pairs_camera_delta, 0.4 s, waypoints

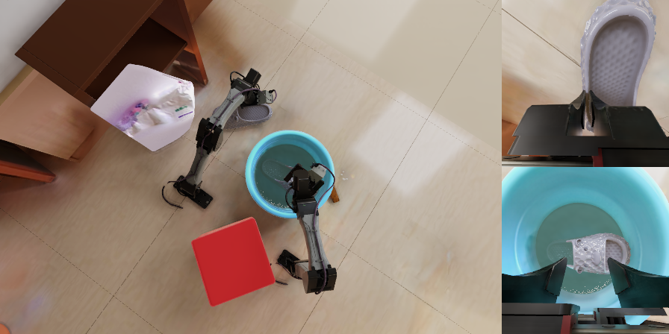R 219 52 1190, 27 -48 84, 81 58 6, 86. L -20 -313 1349, 25 6 97, 6 100 -8, 8. Camera 1341, 1 -17 -99

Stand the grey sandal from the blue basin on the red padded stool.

R: position x=+1 y=+0 z=+7 rotation rx=-1.3 ry=-0.3 rz=-0.5 grip=+1 | L: position x=-1 y=-2 z=+26 rotation rx=-0.4 ry=-1.3 rz=-1.1 grip=-8
